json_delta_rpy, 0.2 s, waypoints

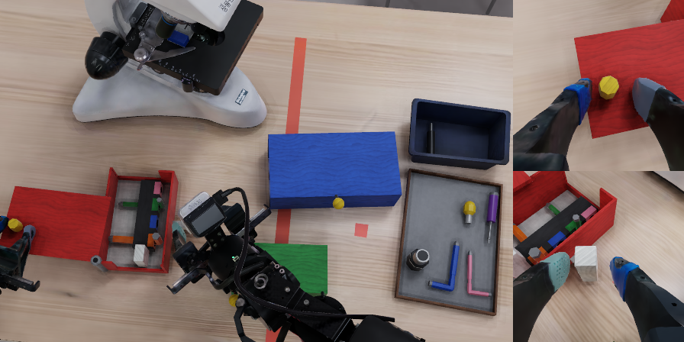R 268 126 56, 58 60 -56, 72 -70 0, 38. L 233 361 65, 79 -20 -57, -24 -97 1, 33. Camera 37 13 890, 35 3 -94, 9 -100 0

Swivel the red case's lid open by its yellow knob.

{"right": {"position": {"x": -6.4, "y": -8.2, "z": 11.9}, "rotation": {"roll": 0.3, "pitch": 0.2, "yaw": 0.1}}, "left": {"position": {"x": -6.3, "y": 1.5, "z": 10.5}, "rotation": {"roll": 0.3, "pitch": -0.2, "yaw": 0.3}}}
